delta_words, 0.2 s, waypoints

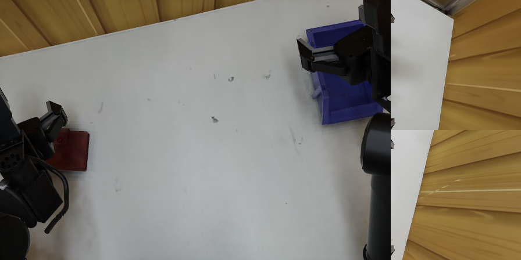R 207 732 309, -40 59 70, 87 1 49, 107. L -301 811 175, -35 71 61, 90 6 44, 107. Camera 954, 0 98 19, 100 0 0

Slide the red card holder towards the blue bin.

L right 12 down 35 near 5 tipnear 4 ccw 7
